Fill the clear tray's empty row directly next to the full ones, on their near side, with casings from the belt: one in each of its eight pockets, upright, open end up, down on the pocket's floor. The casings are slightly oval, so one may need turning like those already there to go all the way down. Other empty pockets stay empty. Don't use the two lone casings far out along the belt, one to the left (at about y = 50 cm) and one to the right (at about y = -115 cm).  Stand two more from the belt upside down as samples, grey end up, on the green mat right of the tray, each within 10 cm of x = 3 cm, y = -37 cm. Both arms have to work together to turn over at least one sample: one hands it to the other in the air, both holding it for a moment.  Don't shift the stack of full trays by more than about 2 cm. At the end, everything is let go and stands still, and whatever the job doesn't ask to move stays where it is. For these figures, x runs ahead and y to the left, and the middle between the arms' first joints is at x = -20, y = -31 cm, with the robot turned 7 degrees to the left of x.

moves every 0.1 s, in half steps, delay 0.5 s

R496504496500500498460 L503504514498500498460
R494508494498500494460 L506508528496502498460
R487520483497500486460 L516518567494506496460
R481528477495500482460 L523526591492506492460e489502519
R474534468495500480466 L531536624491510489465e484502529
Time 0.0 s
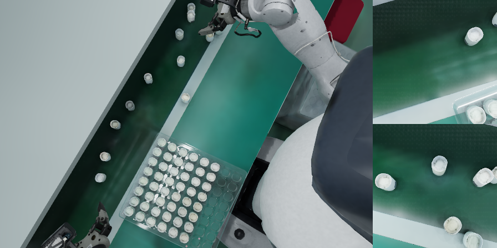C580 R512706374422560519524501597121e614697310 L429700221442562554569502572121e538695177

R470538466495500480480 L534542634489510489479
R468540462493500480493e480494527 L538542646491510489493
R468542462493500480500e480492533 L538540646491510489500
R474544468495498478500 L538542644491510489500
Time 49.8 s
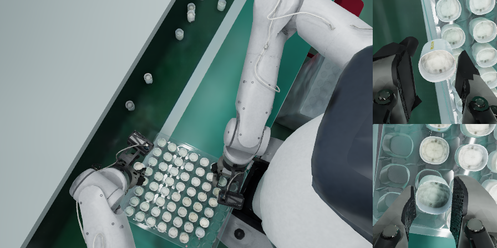C580 R529734244486587452403499526028e556649345 L466722259518594527582501442028e484659167

R502516500
R502514500
R502514500
R502514500
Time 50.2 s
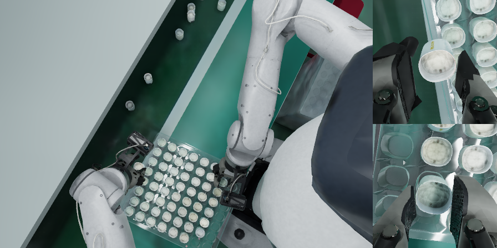C580 R530736243483587453403495525028e556650345 L466722259518594527582501442028e484659167

R502516500
R500516500
R500516500
R500514500e508514500
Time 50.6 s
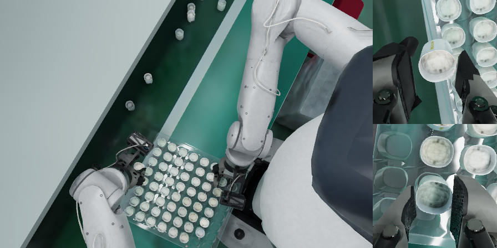C580 R530739243483587453403495525028e556652344 L466722259518594527582501442028e484659167

R500508502e508510502
hold
hold
hold
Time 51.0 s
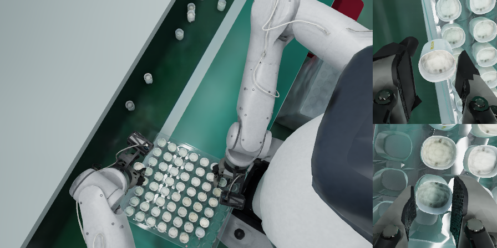C580 R530742243483587453403495525028e556653343 L466722259518594527582501442028e484659167

R498500502500502500514
R500500502500502500506
hold
hold
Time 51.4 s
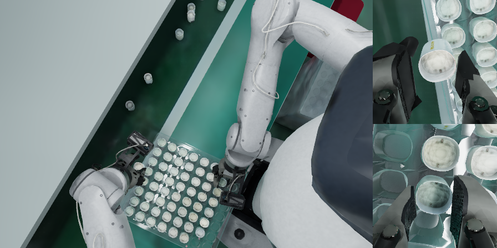C580 R530743243484587453403495525028e557655343 L466722259518594527582501442028e484659167

hold
hold
hold
R500486500 L497500486
R500472500 L493500474
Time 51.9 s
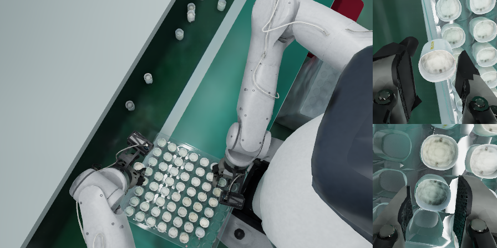C580 R530743243483587453403495526034e557655343 L466722259518594527582501442028e484658167

R469456522500508500500 L485500439
R439450547500516498500 L481498415
R408458575502530498500 L475498380
R391472590502542496500e534492530 L479498369
R382484597504548494500e533506522 L490498359
R387488594502548494500 L500498360
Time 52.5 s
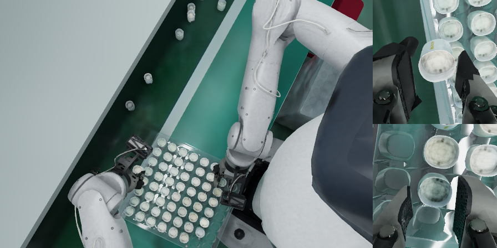C580 R530740243484587453404496527034e557653345 L465722255519594528582501442028e484655163

R389494592502548494500 L524498367
R386496596502548494500 L539500372
R387500594502548494500 L572504394
R387500590502546494500e483522479 L591506409
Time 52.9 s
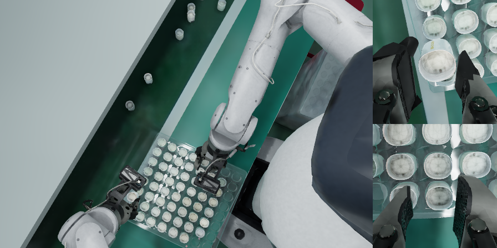C580 R513733258476588459412498547034e561649350 L462722233518594528581502442028e486637148

R387504590504546494500e476528471 L617510443
R389508586502548494500 L628516463
R393512580500546492500 L635520490
R393514580500546494500 L630526501
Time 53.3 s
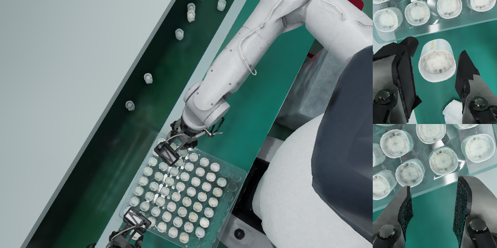C580 R491732277469590470433502574034e563650350 L467722207517595527581502442028e497626133

R410518567502542494500 L609532512
R429522550502536494500 L589536513
R455522523500524496500e467520444 L554532509
R473520511500516498500e480520459 L532526504
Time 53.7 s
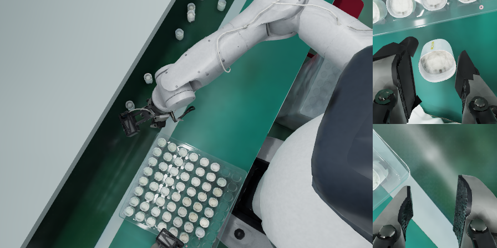C580 R469733297465592484461502592034e557653344 L489724196517595527582502442028e513622122

R492514496498508498500 L510514501
R496506494 L504506498
R498500496
hold
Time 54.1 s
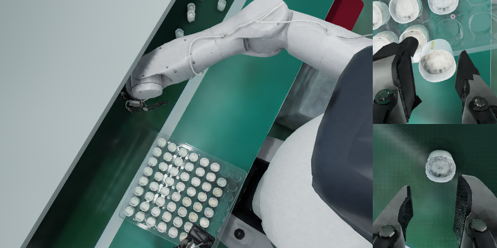C580 R453737311466594495488501599034e548654334 L508731198517595528582502443028e517621121

hold
R498500496
hold
hold
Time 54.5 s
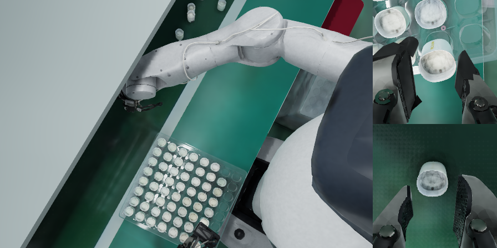C580 R451739311467594497494501600034e546656329 L510733199518594528582501442028e515622122

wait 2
R500504498500498500510 L500504500
R502510498500498500510 L500508500
R502514500500498500507 L502510498
R502516500 L504510500
R502512502 L504508500
R500510500 L502510500
R500508502 L500512500
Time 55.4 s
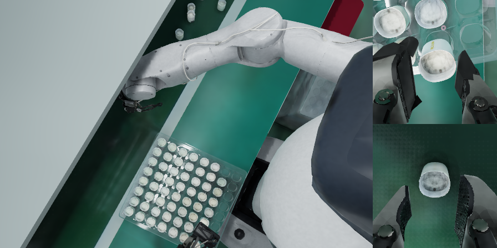C580 R451740311467594496493502600039e546657329 L510734199518595527582501442028e514622122

R500508500 L502514500
R500508500 L502514500
R500508500 L502514500
R500508500 L502514500
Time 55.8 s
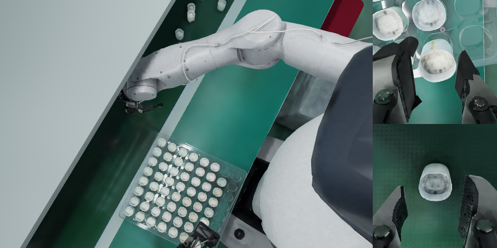C580 R451742311467594496492502600043e546658328 L510735199518595527582501442028e512623123

R500510502 L502514500
R500510502 L502514500
R502508502 L502514500
R502508500 L500514500
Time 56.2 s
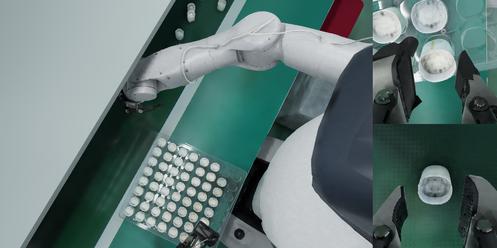C580 R451743311467594496492502600043e546658327 L510738199518595527582501442028e510624124

R500506500 L500510500
L500504500
hold
hold
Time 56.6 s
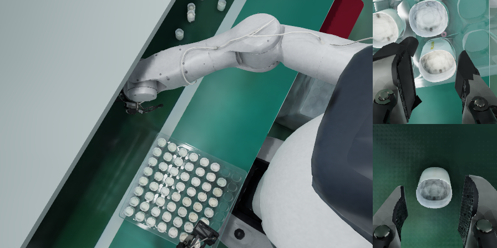C580 R451745311467594496492502600043e545659327 L510741199518595527582501442028e508625125

hold
R500500500502500500460 L500500500502502500514
R500500500500500500460 L500500500502502500505
R500500500500500500470
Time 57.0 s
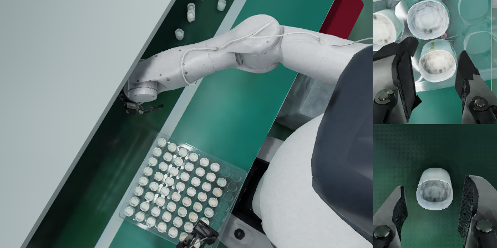C580 R451746311467594496492502600043e545659326 L510743199518595527582501442028e507626126

R500500502500500500473
R500500502500500500473
R500500500500500500473
hold
R500486500 L500488500
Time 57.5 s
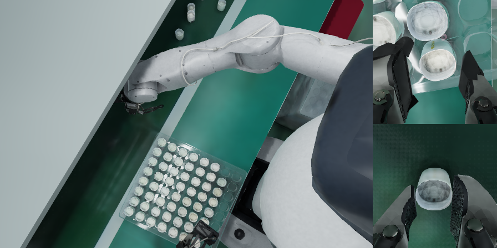C580 R451746311467594496492501600028e545659326 L511743199518594528581501442034e507626125

R500472500 L500478500
R510440503500498500490 L493452518500492492500
R520414503 L486434533501484484500
R564424498500486502490 L471424560505470474500
R605448490500476502490 L464422574506460462500
R633476482502468500490 L457426582506456456500
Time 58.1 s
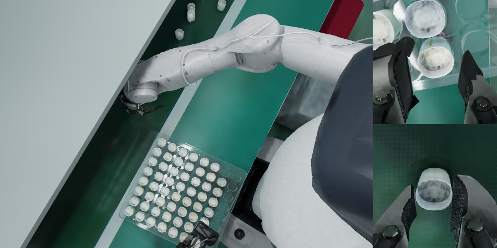C580 R451745310467594496492501600028e546658328 L511741198519594528581501441033e508625125

R634486472502464500490e594510567 L455428586507454454500
R631492457500462500490e585516551 L457432586505454452500
R627496445498464498490 L457434586505454452500
R624498437500462498490 L457438586505454452500
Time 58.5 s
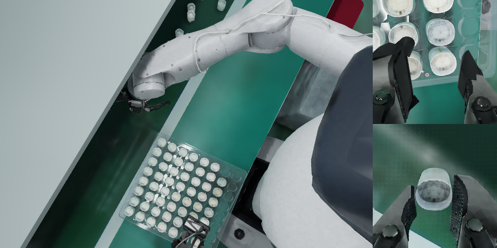C580 R460731308467594493485502599028e552654339 L508728206530590533589486456033e509624124

R620502431500462498490 L457440586505454452500
R617502422500462498490e540518508 L459440588505454452500
R611502416500462498490e530524500 L461440588505454452500
R604504404498462500490 L463442588505454452500
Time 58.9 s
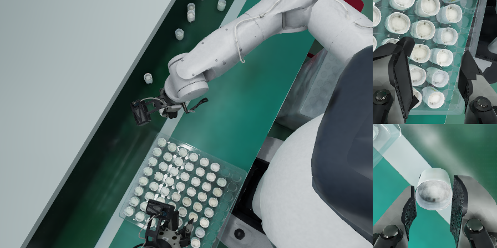C580 R485728300469594486460501592028e569655352 L500714223545574549588455486033e501626129

R600504399500460500490 L463444588507454452500
R592508393500460498490 L463446588507454450500e483522519
R584508389500460498490 L465450588505454450500e485524519
R565516406500464498490 L472458577507460454500
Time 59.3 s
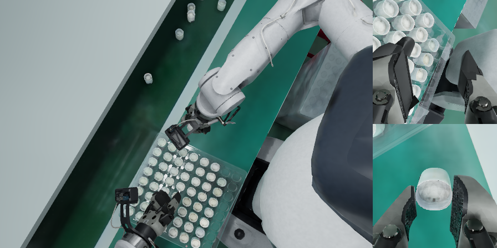C580 R508728286474594479437500578028e577656355 L491701240548555568567426513033e494627135

R551520419498468500490e466534460 L480468563506466460500
R529524452500478500490e480524473 L488486541504476472500
R518524473500486498490 L496494528503486484500
R505514490500494500490 L499500514500494492500
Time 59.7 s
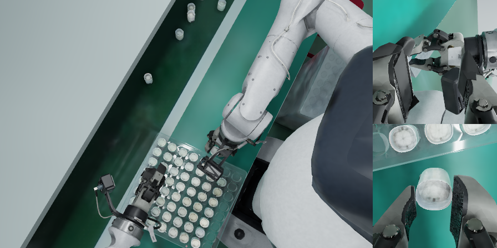C580 R526729266481594473419500558028e575660352 L482691258537537585529408527033e491630139

R500506496 L504498506
hold
hold
hold
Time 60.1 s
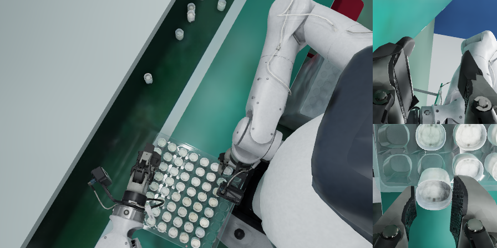C580 R534733253487594470409501542028e569665346 L477686268524526593500404527033e489633142

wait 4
R502506500
R502510498
R502514498
R502510498
R502512500
R500512500
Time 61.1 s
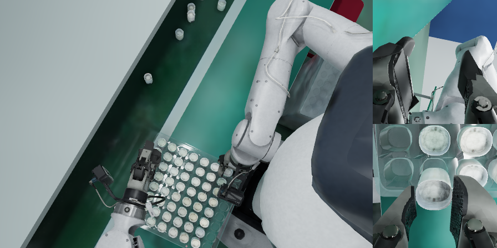C580 R534734252487594469408500540028e569666345 L477686270523526594497404527033e488633143

R500514500
R500514500
R502516500
R502516500
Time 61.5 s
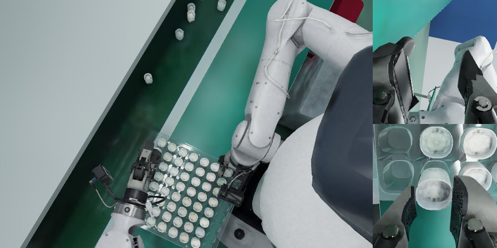C580 R535737252487594469408500540028e569667345 L477686270523526594497404527033e488633143

R502514500
R500514500
R500514500
R500514500
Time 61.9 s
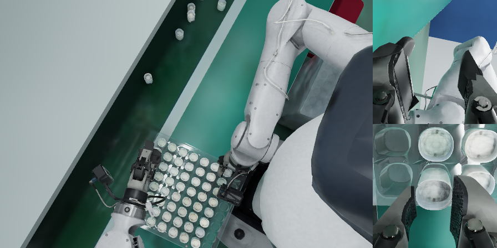C580 R535739252487594469408500540028e569668345 L477686270523526594497404527033e488633143

R500514500
R500508502
hold
hold
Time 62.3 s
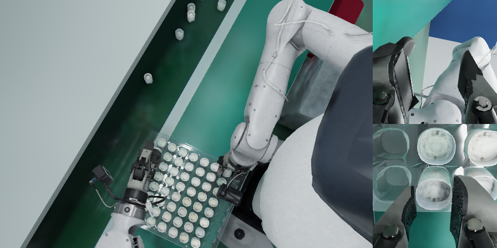C580 R535742252487594469408500540028e570668344 L477686270523526594497404527033e488633143

hold
R500500500500500500514
R500500500500500500506
hold
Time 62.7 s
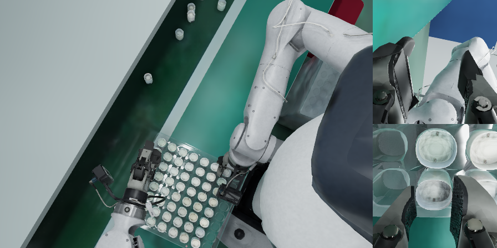C580 R535744252487594469408500540028e570669344 L477686270523526594497404527033e488633143

hold
hold
hold
hold
R500486500
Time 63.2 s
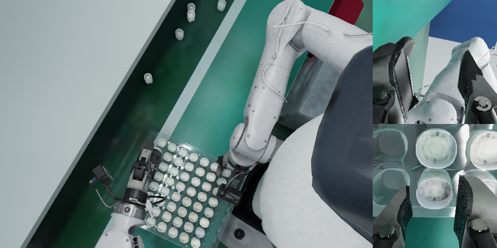C580 R535744252487594469408500540035e570669344 L477686270523526594497404527033e488633143

R500472500
R486458537500508500500
R472454575500516500500
R457464616502528500500
R452472636502536502500
R452482647502542502500e593464549
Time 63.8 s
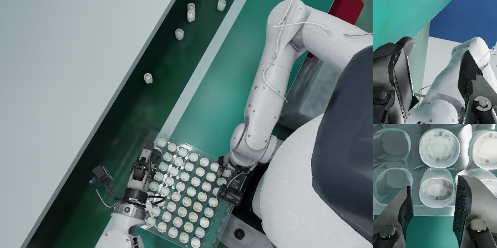C580 R535743251488594469408501540034e571668345 L477686270523526594497404527033e488633143

R454486648502542500500e590470537
R456492646502544498500
R454494646502544500500
R454496646502542502500
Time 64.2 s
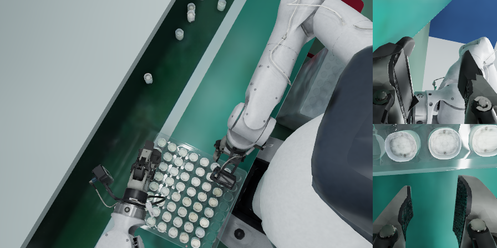C580 R530735266484594470414502551034e578662352 L477686270523526594497404527033e488633143

R454496648502542500500
R456498648502542500500
R454498648502542502500e522496501
R456500646502542500500e512504499
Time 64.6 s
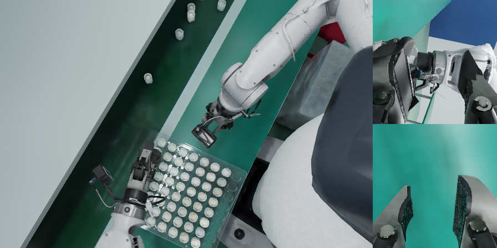C580 R521733294477594476432502573034e593655360 L477686270523526594497404527033e488633143

R458506642500542498500
R458508640500542500500
R454508638500542500500
R452508636500542500500
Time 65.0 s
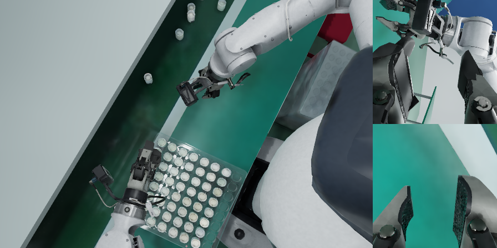C580 R514733318471594483452502588034e600651362 L477686270523526594497404527033e488633143

R452510632502540502500
R462514610502536502500
R467516588500532500500e459526486
R477516553498522500500e469524486
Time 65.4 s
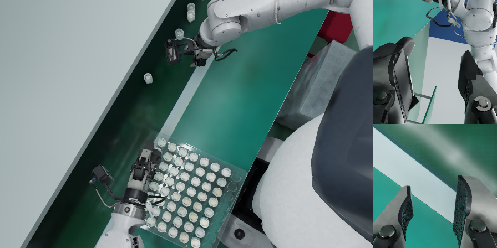C580 R504734350468594493483501599034e600651362 L477686270523526594497404527033e488633143

R487518523498514500500
R496514506498506500500
R496504502
hold
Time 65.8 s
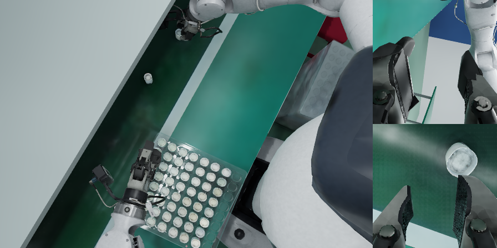C580 R498736373467594502507500600034e593653361 L477686270523526594497404527033e488633143

hold
hold
hold
hold
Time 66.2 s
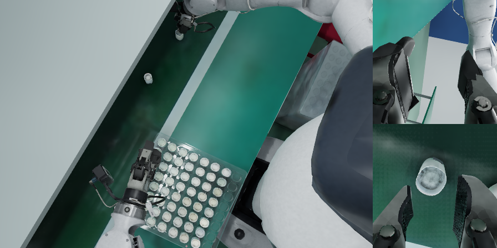C580 R495739381467594505518501598034e589656359 L477686270523526594497404527033e488633143

hold
hold
R498514496500500500510
R498528494500502502510
R500534494500500500507
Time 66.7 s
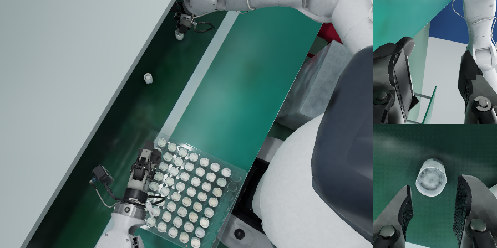C580 R494739380467594505518501598034e589656359 L477686270523526594497404527033e488633143

R504532498
R502522500
R502516500
R502508500
hold
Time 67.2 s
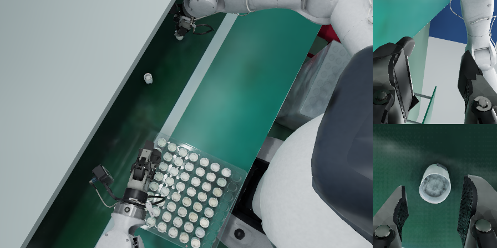C580 R494742380466594505519502598042e588658358 L477686270523526594497404527033e488633143

hold
hold
R500502500502500500460 L500500500500500500514
R500502500502500500460 L500500500500500500514
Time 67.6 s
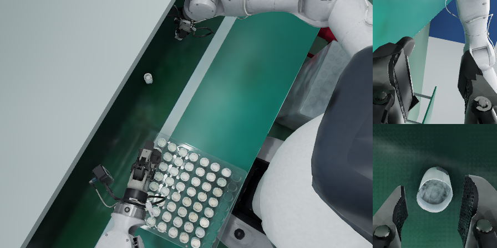C580 R494746380467594505519502598043e587659357 L477686270523526594497404527033e488633143

R500500500500500500470 L500500500500500500510
R502500500500500500474
R502500500500500500474
R500500500500500500474
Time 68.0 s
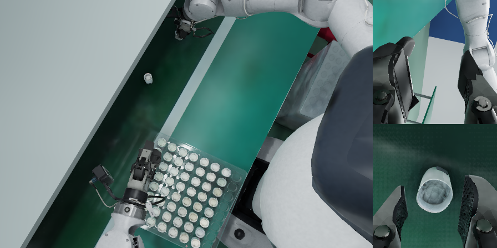C580 R494746380467594505519501598037e587659357 L477686270523526594497404527035e488633143

hold
R502490502 L502502502
R502480502 L504504504
R500450500498502500490 L507510512
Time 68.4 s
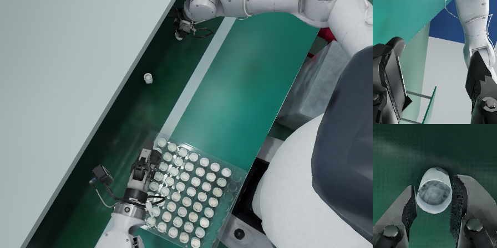C580 R494746379466594505518501598027e587659357 L477686270523526594497404527047e488633143

R496424498 L513514519
R498412472483506509490 L517516525
R505414442467508514490 L518518527
R514428427453512515490 L520518529
R519440419445514517490 L518520527
R519450413441516519490 L518520529
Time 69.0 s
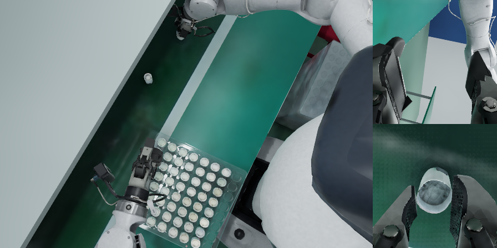C580 R495741378468595504519502598027e589657358 L478687271523525594497404527047e487634144

R519454413441516519490e562516494 L518520529
R521460409441514519490e561518489 L520518529
R519464405441514519490 L520518527
R521468405441514517490 L520518529
